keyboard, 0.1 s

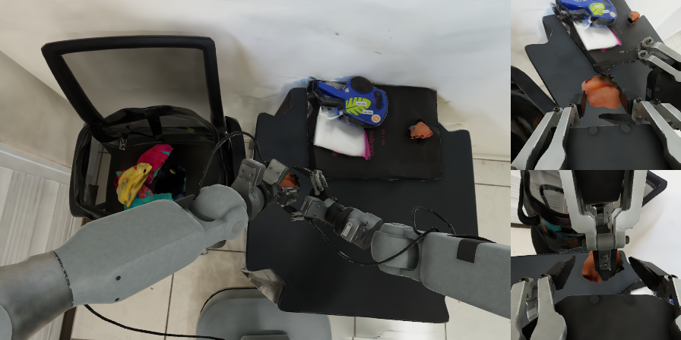R 105 768 127, -64 53 55, 37 -42 83, 95. L 112 765 125, 52 80 28, 79 -33 -52, 51. Camera 894, 3 98 21, 100 -3 0

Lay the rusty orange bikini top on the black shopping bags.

R> x8 L> x4
